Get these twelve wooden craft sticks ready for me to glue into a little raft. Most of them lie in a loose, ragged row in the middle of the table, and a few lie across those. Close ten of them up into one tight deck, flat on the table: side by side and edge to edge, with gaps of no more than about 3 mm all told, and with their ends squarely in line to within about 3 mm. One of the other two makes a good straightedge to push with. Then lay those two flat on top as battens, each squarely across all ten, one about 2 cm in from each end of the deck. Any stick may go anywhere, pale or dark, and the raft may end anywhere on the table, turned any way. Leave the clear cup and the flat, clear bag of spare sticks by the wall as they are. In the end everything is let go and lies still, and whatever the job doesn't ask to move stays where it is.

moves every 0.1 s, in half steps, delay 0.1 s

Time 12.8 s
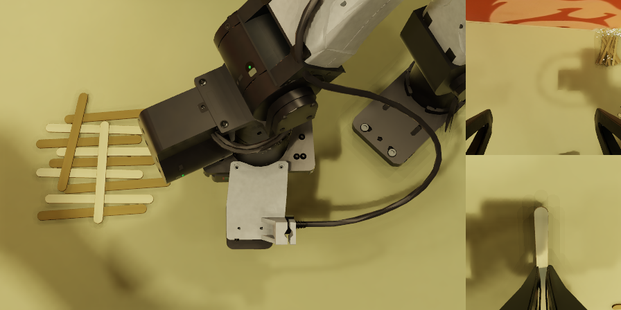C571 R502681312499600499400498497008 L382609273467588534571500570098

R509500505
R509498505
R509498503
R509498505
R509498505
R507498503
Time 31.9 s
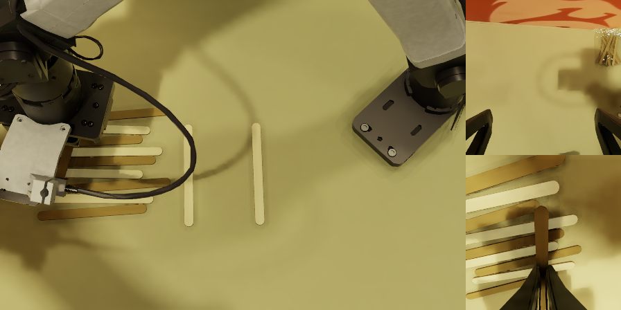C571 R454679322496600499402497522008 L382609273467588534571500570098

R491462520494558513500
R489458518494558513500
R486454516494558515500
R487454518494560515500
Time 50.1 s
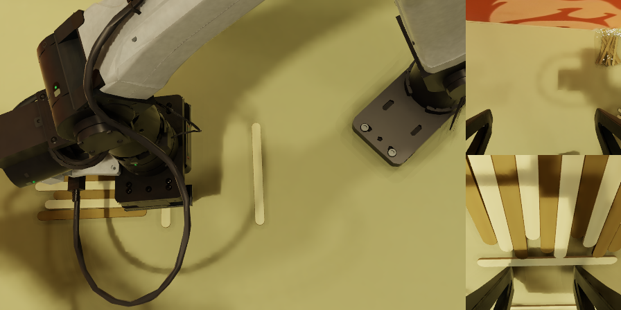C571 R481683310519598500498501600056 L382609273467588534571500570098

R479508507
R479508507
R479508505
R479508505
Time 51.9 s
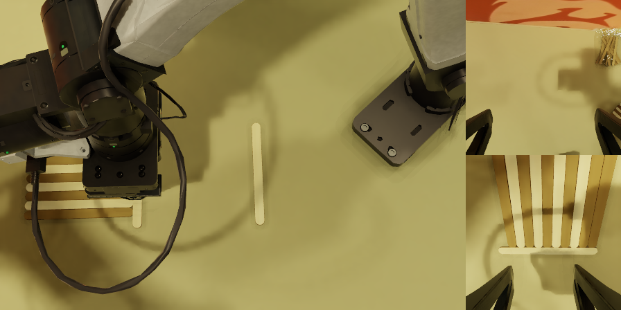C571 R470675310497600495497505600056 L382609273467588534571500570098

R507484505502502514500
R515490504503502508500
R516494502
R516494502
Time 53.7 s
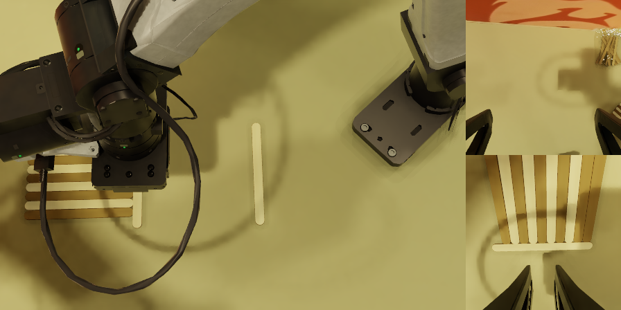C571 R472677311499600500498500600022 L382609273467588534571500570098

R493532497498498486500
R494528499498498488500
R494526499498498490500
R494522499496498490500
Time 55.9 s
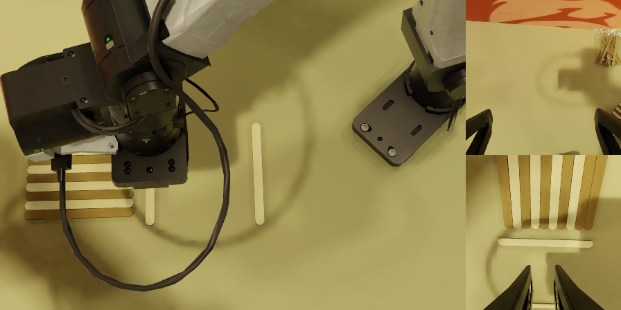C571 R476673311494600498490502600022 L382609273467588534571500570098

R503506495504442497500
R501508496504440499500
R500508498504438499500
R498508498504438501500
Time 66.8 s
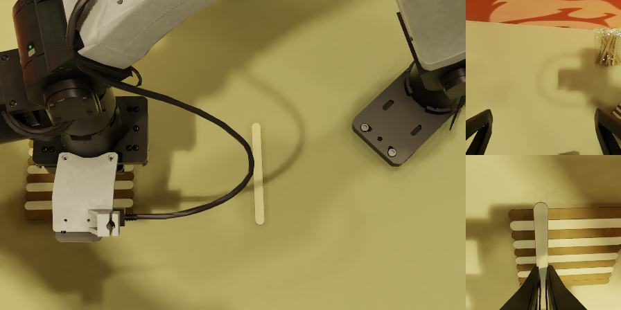C571 R463678313495600498400495497008 L382609273467588534571500570098

R513532504504500489500
R513532504503500491500
R511530504503500491500
R513524504503500491500
R511518504503500493500
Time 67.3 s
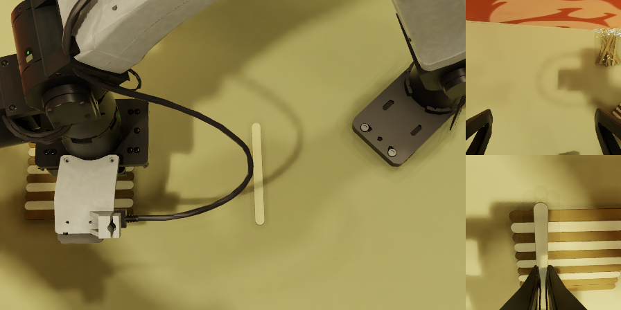C571 R464680313498600499400498497008 L382609273467588534571500570098

R509510503
R507506503
R507504503
R507504503
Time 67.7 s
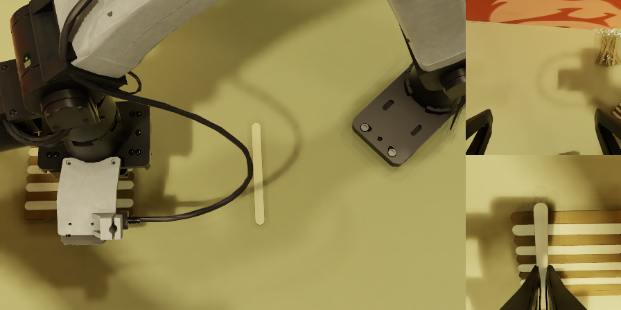C571 R465681313499600499400499497008 L382609273467588534571500570098

R504504501
hold
hold
hold
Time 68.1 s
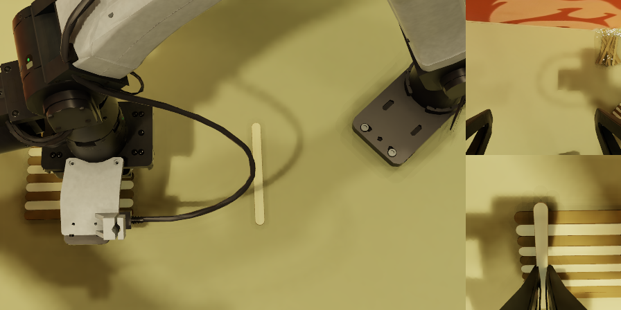C571 R465682313500600499400500497008 L382609273467588534571500570098

hold
R498496500500502500513
R498494500500502502513
R487460496496500513508
R479426493493500523500
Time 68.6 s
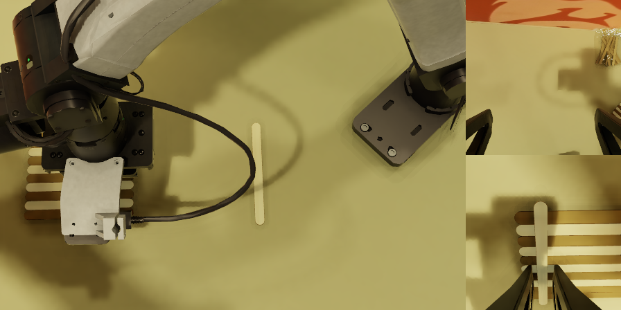C571 R465682313500600499400500497020 L382609273467588534571500570098

R509432493492500524500
R541446492493500521500
R556474495494500513500
R563488490495500509500
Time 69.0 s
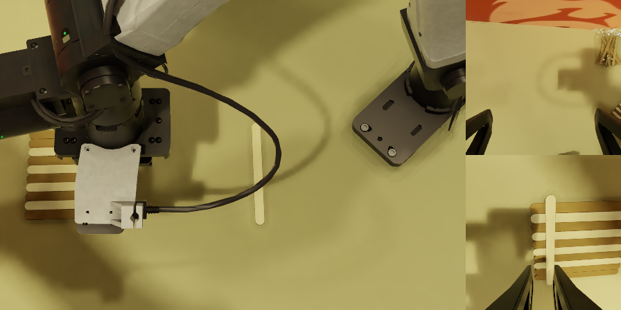C571 R470676314493600498400493497021 L382609273467588534571500570098

R567490488495500509500
R559486487495502509500
R557484487494502511500
R555488489494502511500
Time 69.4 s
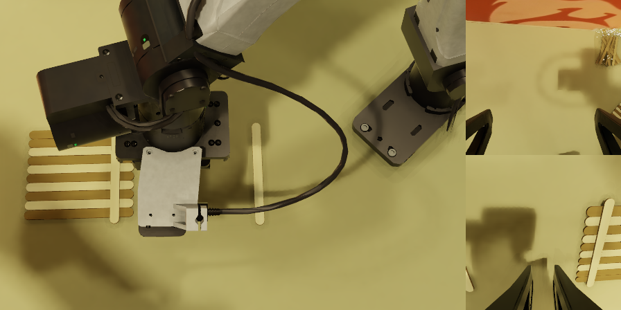C571 R482677314493600497400493497021 L382609273467588534571500570098

R557488489494502511500
R531488489493502509500
R522488488495502509500
R521490489495502509500
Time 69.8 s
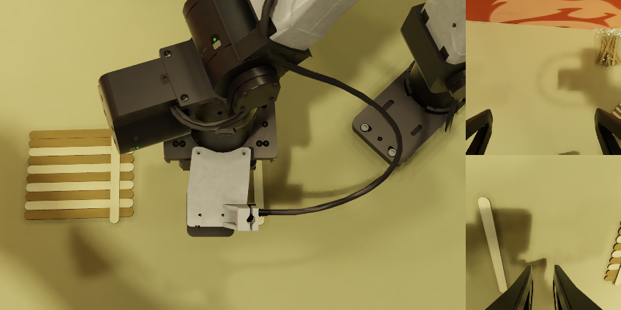C571 R492677313491600496400491497021 L382609273467588534571500570098

R525490490495500509500
R517488491495502509500
R513488490495502509500
R511488490495502509500
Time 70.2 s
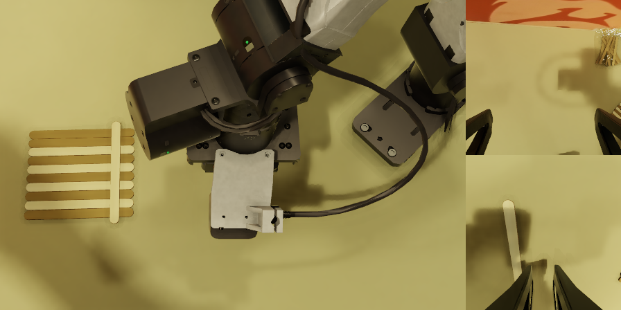C571 R497678313491599495400490497021 L382609273467588534571500570098

R509488493495500507500
R507488493495500507500
R509490491495500507500
R507490491495500507500
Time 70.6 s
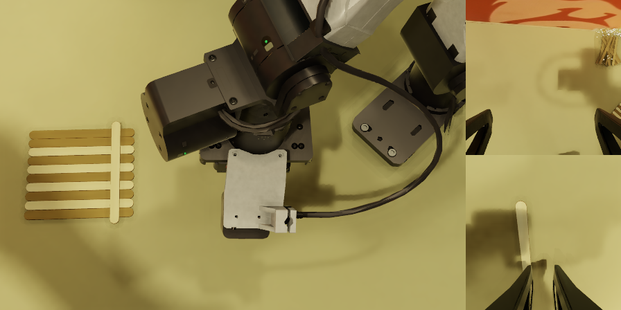C571 R500678313490599495401490497021 L382609273467588534571500570098

R501490492497500507500
R495488493497500507500
R495490493497500507500
R495490493497500507500
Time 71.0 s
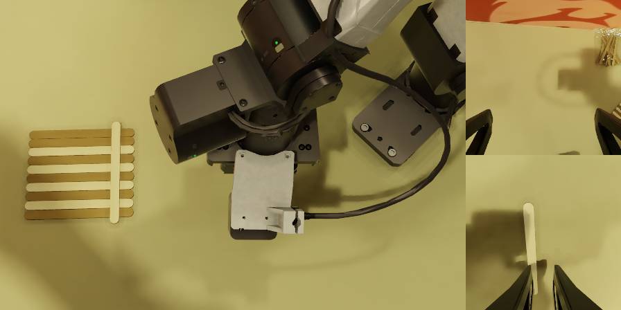C571 R501678312490599495401490498021 L382609273467588534571500570098

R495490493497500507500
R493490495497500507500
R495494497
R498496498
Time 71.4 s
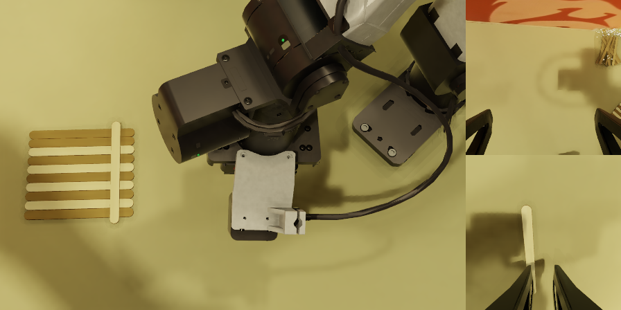C571 R500677312487599494401487498021 L382609273467588534571500570098

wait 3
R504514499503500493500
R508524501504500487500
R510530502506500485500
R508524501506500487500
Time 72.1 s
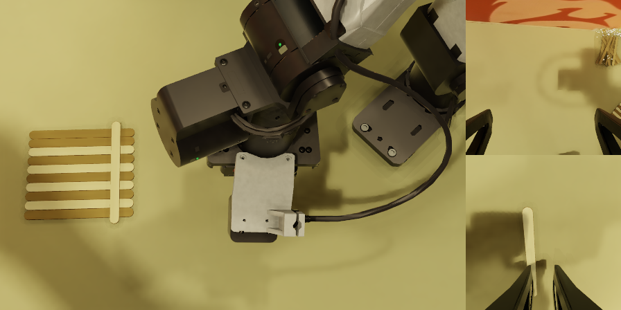C571 R501678312490599495401490497021 L382609273467588534571500570098

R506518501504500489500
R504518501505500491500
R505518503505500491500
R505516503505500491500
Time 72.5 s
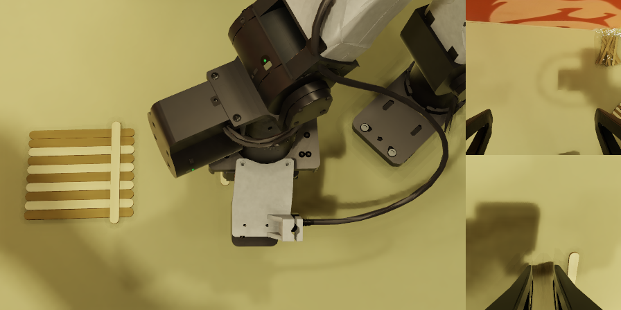C571 R502681312495600497400495497021 L382609273467588534571500570098

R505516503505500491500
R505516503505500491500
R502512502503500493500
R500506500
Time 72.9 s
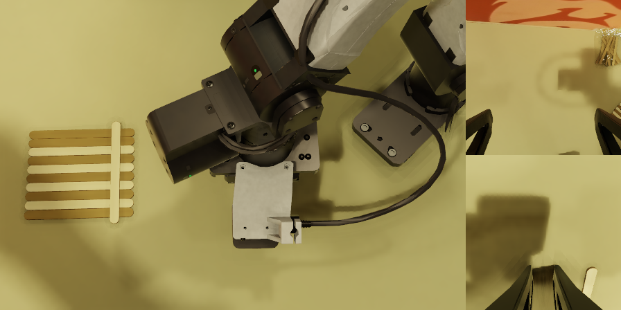C571 R503683313499600499400499497021 L382609273467588534571500570098

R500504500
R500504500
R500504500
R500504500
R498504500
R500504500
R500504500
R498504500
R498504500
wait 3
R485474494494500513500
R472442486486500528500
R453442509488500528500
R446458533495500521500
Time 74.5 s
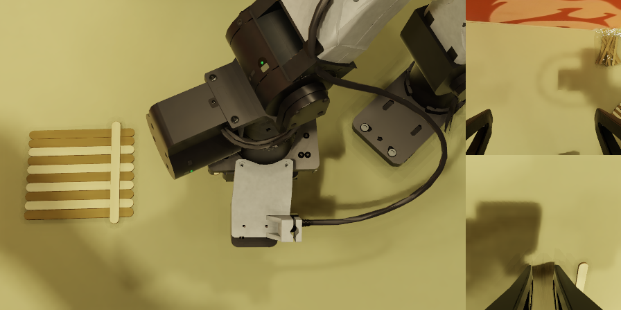C571 R502680312493600496400492497021 L382609273467588534571500570098

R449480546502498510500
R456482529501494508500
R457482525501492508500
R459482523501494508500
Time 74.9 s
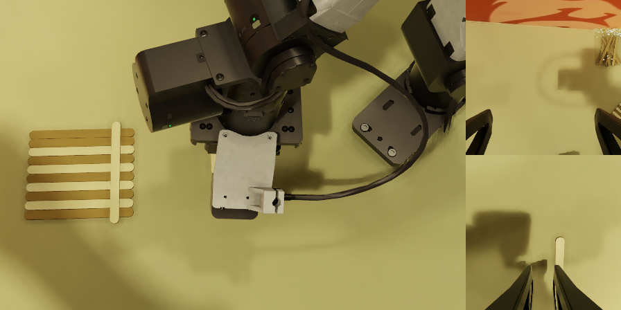C571 R497678318489599496401489499021 L382609273467588534571500570098

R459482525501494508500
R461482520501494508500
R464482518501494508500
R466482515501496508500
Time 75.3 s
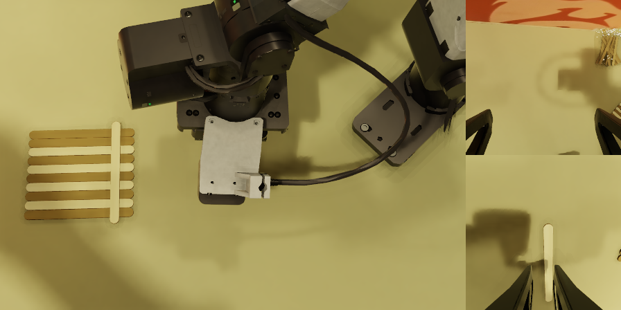C571 R494677321489599497401489498021 L382609273467588534571500570098

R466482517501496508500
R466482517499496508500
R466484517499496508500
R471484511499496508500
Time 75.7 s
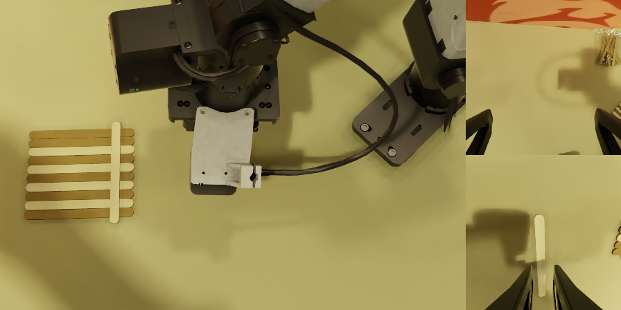C571 R492677324489599497401488498021 L382609273467588534571500570098

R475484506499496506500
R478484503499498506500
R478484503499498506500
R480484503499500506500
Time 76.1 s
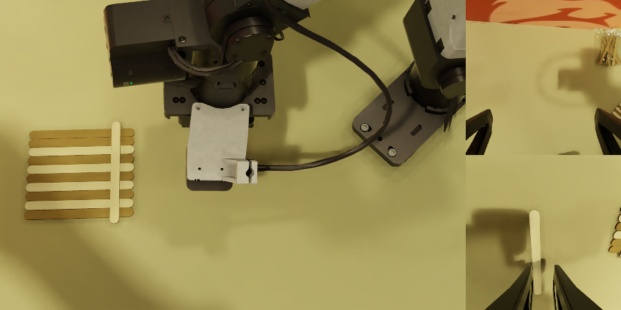C571 R491677324488599498401488497021 L382609273467588534571500570098

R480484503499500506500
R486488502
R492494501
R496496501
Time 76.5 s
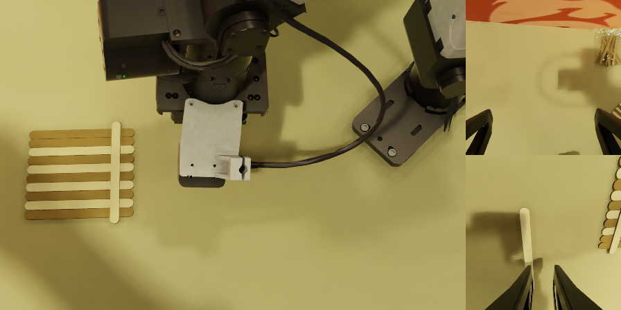C571 R488676325486599497401486497021 L382609273467588534571500570098

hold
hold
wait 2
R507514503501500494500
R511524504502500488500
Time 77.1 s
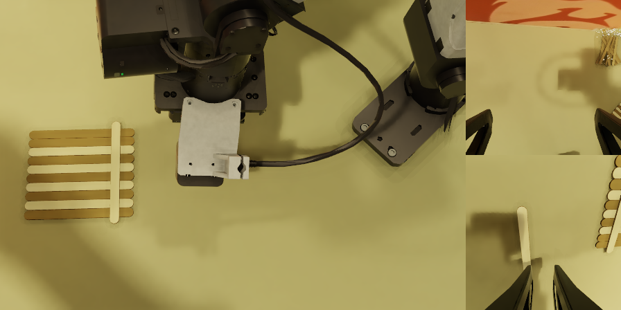C571 R488675325486599497401486497021 L382609273467588534571500570098

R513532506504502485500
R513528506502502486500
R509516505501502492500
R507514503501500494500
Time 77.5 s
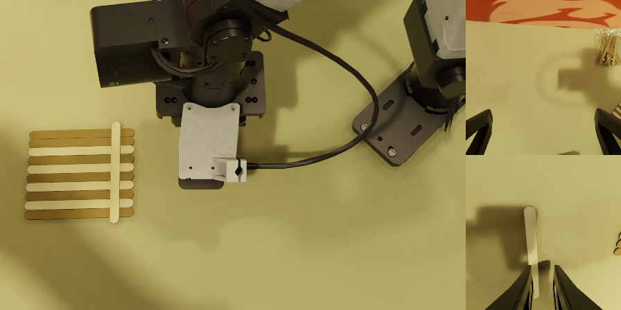C571 R490679326493600499400492497021 L382609273467588534571500570098

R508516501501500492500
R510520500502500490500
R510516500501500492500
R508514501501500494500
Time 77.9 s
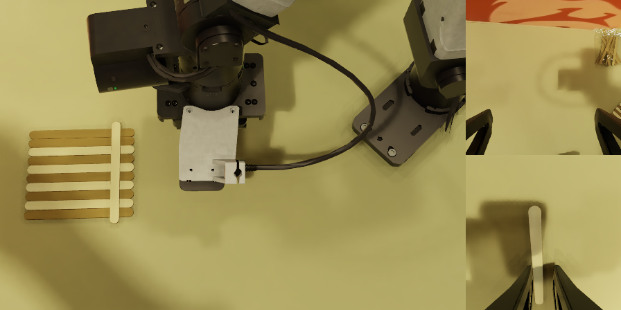C571 R491682326496600499400496497021 L382609273467588534571500570098

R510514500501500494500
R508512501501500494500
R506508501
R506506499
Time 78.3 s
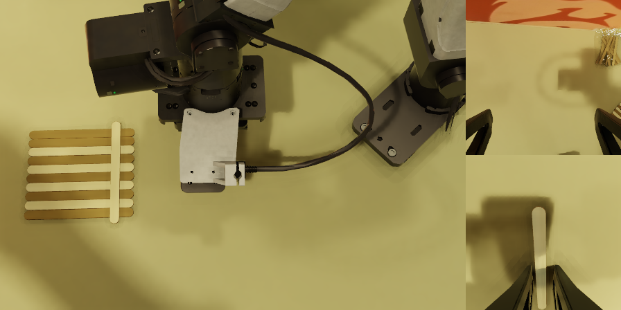C571 R491683326499600500400499497021 L382609273467588534571500570098

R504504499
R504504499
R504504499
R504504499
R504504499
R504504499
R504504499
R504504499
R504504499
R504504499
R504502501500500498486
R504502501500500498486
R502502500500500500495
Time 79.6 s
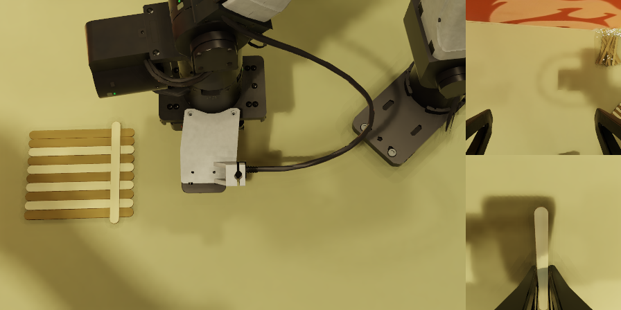C571 R492683326500600500400500497011 L382609273467588534571500570098

hold
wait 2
R488468498498500516500
R471432496495500533500
R446434488495500531500
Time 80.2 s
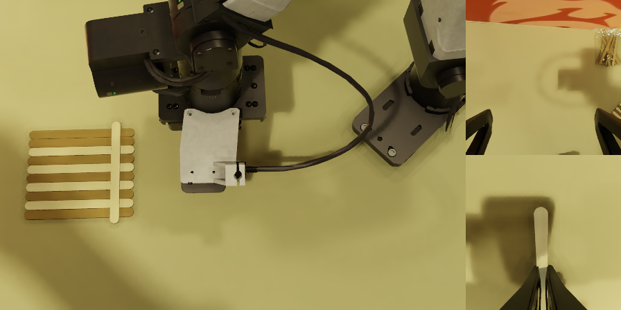C571 R491682326497600499400497497008 L382609273467588534571500570098

R428452479497500519500
R413474473499500506500
R434480478
R438478477
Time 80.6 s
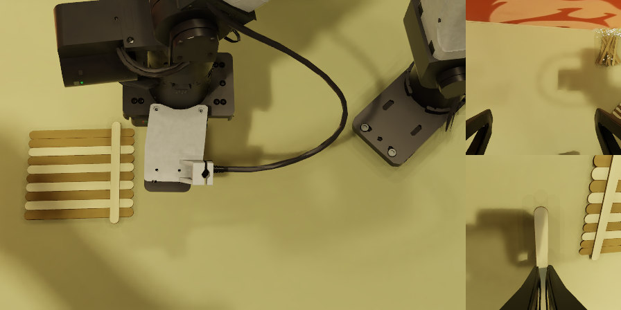C571 R480677324489599498401489497008 L382609273467588534571500570098

R429476475500502502500
R412476469
R436480478
R438478479500502502500
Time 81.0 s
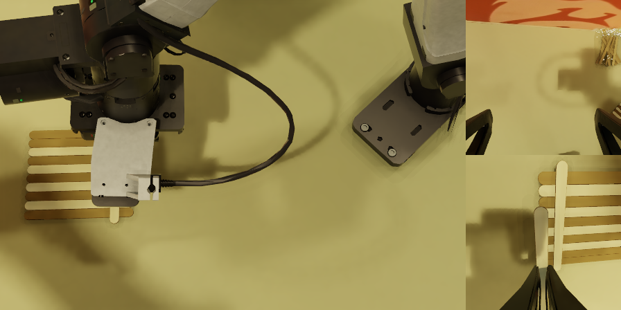C571 R469676320489599498401489497008 L382609273467588534571500570098

R432476476
R415478471
R436478478
R449480482500500502500
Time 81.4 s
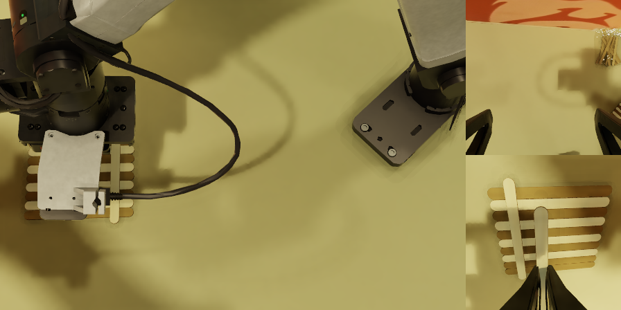C571 R458676317491600498400491498008 L382609273467588534571500570098

R455478483
R453480481
R459480482
R467482485
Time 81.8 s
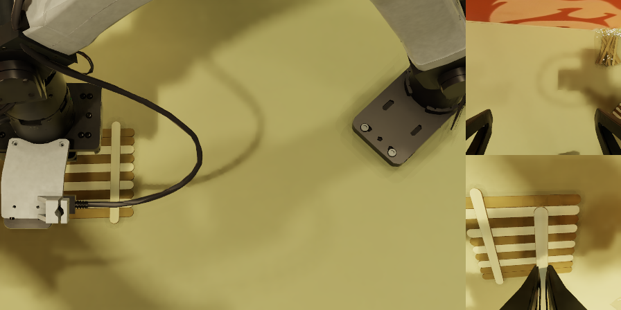C571 R451675315492600498400492498008 L382609273467588534571500570098

R472482486
R474482488
R476482488
R476482488500500502500
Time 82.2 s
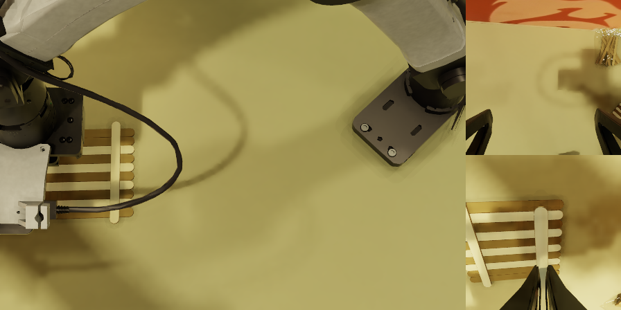C571 R448675314492600498400492498008 L382609273467588534571500570098

R478484487
R482484489
R488484490
R491482491
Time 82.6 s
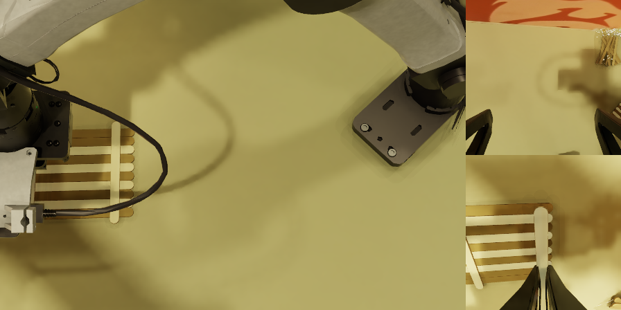C571 R445675313492600498400492498008 L382609273467588534571500570098

R493484491
R493484493
R495484493
R493486495
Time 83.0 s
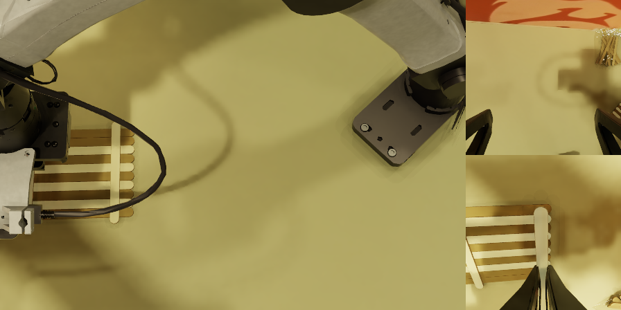C571 R445674312492600498400492498008 L382609273467588534571500570098

R496492499
R498494500
hold
hold
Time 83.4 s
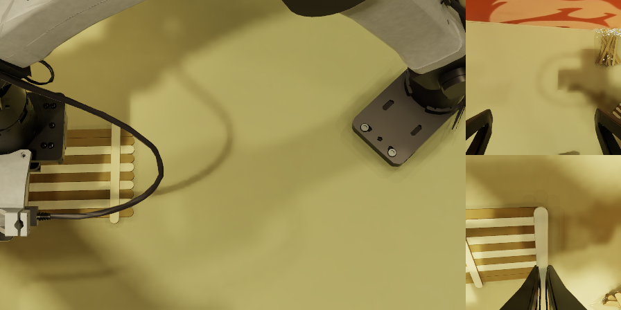C571 R444673312491600498400491498008 L382609273467588534571500570098

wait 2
R504512499499500496500
R506524499501500494500
R508532501501500492500
R510536500502500490500
R510530500501500492500
R508526501501500494500
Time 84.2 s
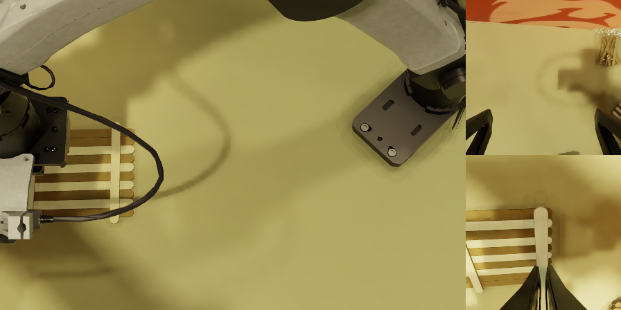C571 R445676312494600498400494498008 L382609273467588534571500570098

R508524501501500494500
R512530502503500491500
R512530502503500491500
R512530502503500491500
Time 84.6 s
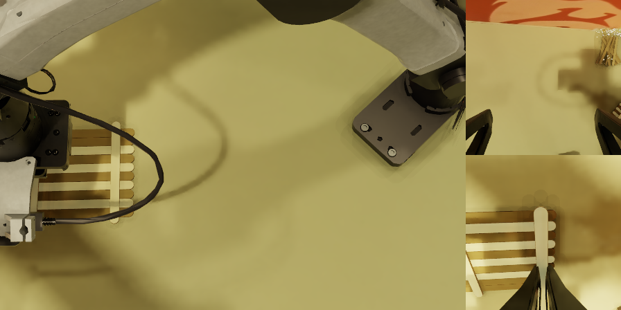C571 R446678312496600499400496498008 L382609273467588534571500570098

R513528504501500492500
R510524502501500492500
R510520502501500494500
R509516503
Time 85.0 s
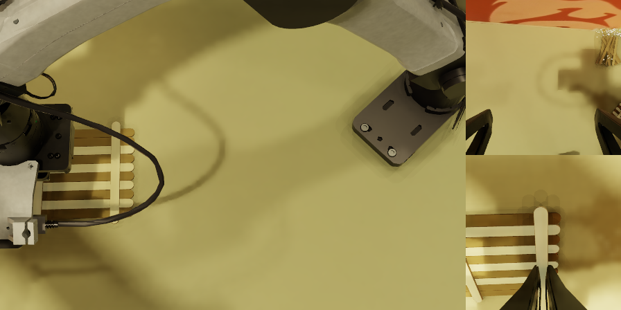C571 R446680312498600499400498498008 L382609273467588534571500570098

R507514503
R509514503
R509514503
R509514503
R509512503
R507510503
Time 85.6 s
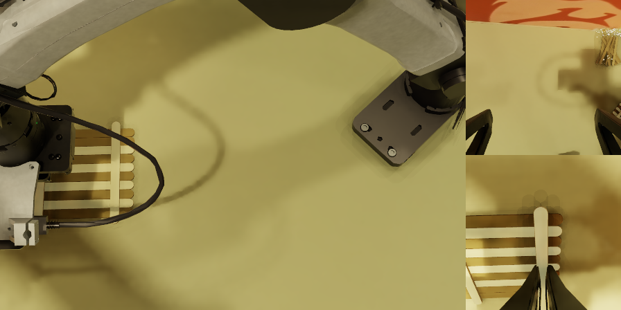C571 R446680312499600499400499498008 L382609273467588534571500570098

R507508503
R507506503
R505504503
hold
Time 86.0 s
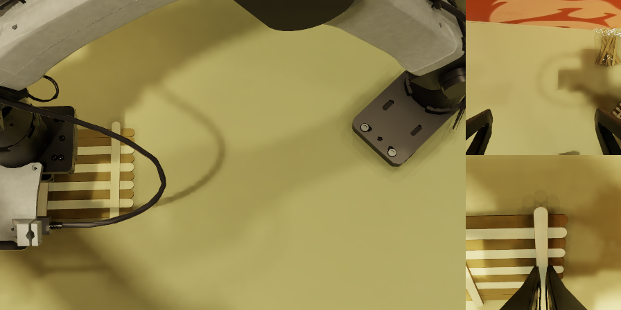C571 R447681312500600500400500498008 L382609273467588534571500570098

hold
R500498500500500500522
R498494500500500502522
R492462499498500510512
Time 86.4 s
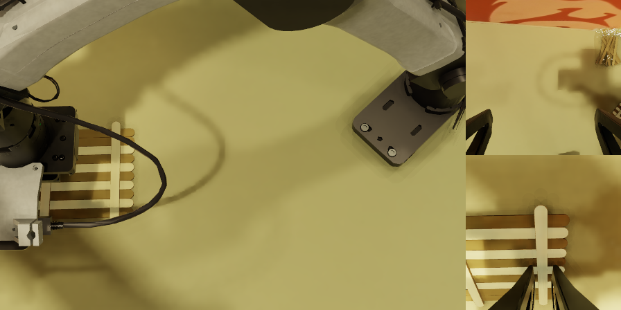C571 R447681312500600500400500498024 L382609273467588534571500570098

R485428496495500519500
R506394497495500519500
R524364500495500519500
R520388499497500517500
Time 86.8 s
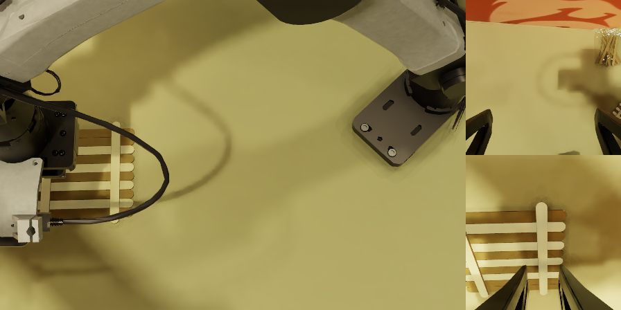C571 R448676312498600499400498498030 L382609273467588534571500570098

R505428495496500515500
R503468495497500509500
R503480495
R503478495
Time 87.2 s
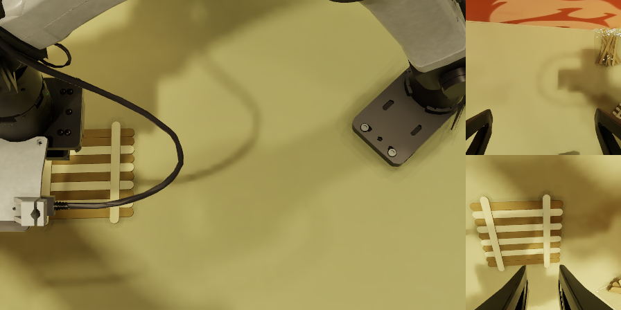C571 R450667313494600498400494498030 L382609273467588534571500570098

R499474494499498506500
R499474494499498506500
R497476496
R496484499
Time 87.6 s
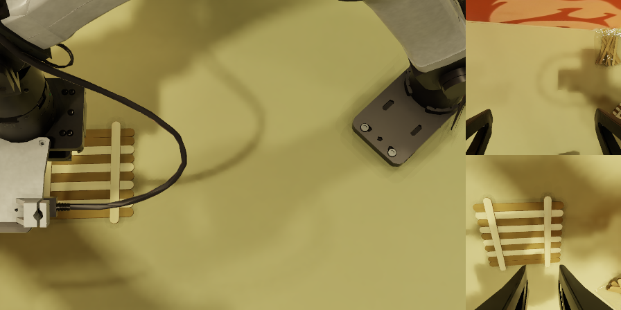C571 R450666312492600498400492497030 L382609273467588534571500570098

R498492500
hold
hold
hold
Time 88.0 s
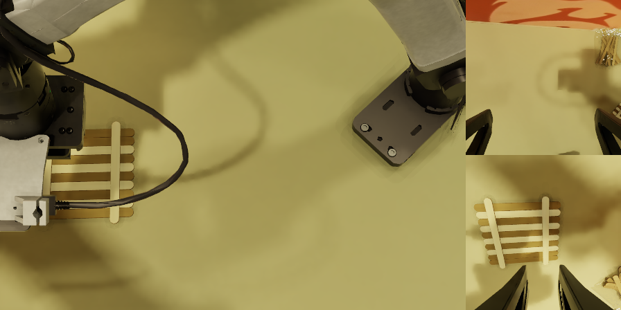C571 R450664312491600498400491497030 L382609273467588534571500570098

hold
hold
hold
hold
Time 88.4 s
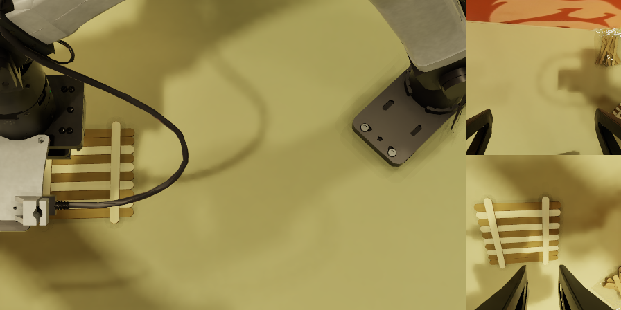C571 R450664312491600498400491497030 L382609273467588534571500570098

hold
hold
hold
hold
